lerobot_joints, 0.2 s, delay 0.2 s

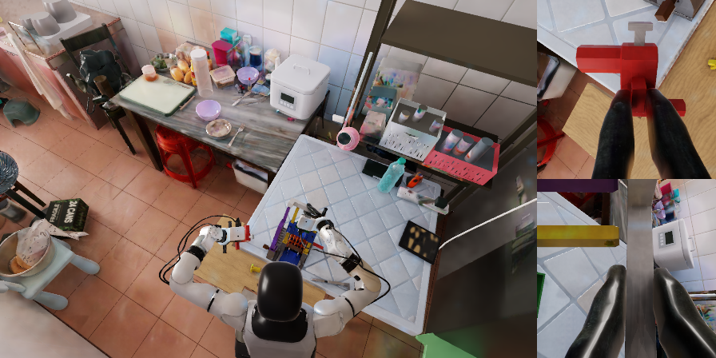R joints -63 -61 39 -15 12 30 18, 405 -93 236, 83 45 -32, 46 -24 86, 18. L joints -89 92 -90 -1 -44 5 -49, 306 173 133, 29 -51 -81, -96 -15 -25, 10. Camera -139 36 1199, 57 3 -82, 8 -100 2
{"right_j1.pos": -62.5, "right_j2.pos": -61.0, "right_j3.pos": 39.0, "right_j4.pos": -14.9, "right_j5.pos": 11.5, "right_j6.pos": 30.1, "right_j7.pos": 18.2, "right_grip.pos": 22, "left_j1.pos": -88.8, "left_j2.pos": 91.6, "left_j3.pos": -89.6, "left_j4.pos": -1.2, "left_j5.pos": -43.7, "left_j6.pos": 5.4, "left_j7.pos": -49.4, "left_grip.pos": 12}

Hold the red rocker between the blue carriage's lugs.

{"right_j1.pos": -62.5, "right_j2.pos": -61.0, "right_j3.pos": 39.1, "right_j4.pos": -14.9, "right_j5.pos": 11.5, "right_j6.pos": 30.1, "right_j7.pos": 18.2, "right_grip.pos": 0, "left_j1.pos": -91.6, "left_j2.pos": 89.2, "left_j3.pos": -88.1, "left_j4.pos": -5.1, "left_j5.pos": -34.5, "left_j6.pos": -4.2, "left_j7.pos": -53.4, "left_grip.pos": 0}
